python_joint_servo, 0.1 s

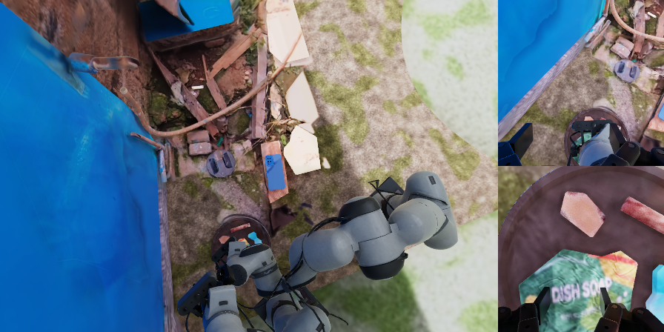R joints 60 45 6 -97 -7 142 66, 275 310 103, 0 1 -100, 6 -100 -1, 60. L joints 5 -64 7 -162 1 125 7, 343 363 502, 47 -2 -88, 2 -100 3, 88. Camera 415 130 1429, 10 -9 -99, -67 -74 0
right.servo_j([1.050, 0.784, 0.108, -1.697, -0.119, 2.483, 1.148])
right.gripper.move(0.060)
left.servo_j([0.089, -1.122, 0.119, -2.827, 0.016, 2.182, 0.124])
left.gripper.move(0.088)

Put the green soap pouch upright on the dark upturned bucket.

right.servo_j([1.021, 0.607, 0.122, -1.881, -0.106, 2.485, 1.131])
